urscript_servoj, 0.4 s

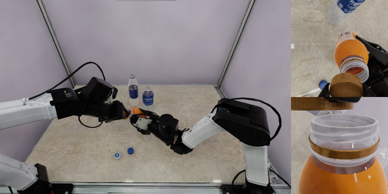R joints 62 115 50 63 17 -44, 291 40 144, 71 71 -5, 53 -48 70, 58. L joints -53 77 65 -34 -3 -50, 237 101 206, 47 -51 -72, -17 -85 49, 39. Camera -173 -1 652, 76 1 -65, 1 -100 -1
servoj([1.0871, 2.0090, 0.8645, 1.1014, 0.2927, -0.7719]) # right
rq_move(98) # right
servoj([-0.9180, 1.3391, 1.1311, -0.5960, -0.0608, -0.8644]) # left
rq_move(150) # left

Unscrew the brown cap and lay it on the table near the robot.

servoj([1.0846, 2.0132, 0.8627, 1.0820, 0.2922, -0.7768]) # right
rq_move(127) # right
servoj([-0.9277, 1.3161, 1.1512, -0.6200, -0.0757, -0.8652]) # left
rq_move(179) # left
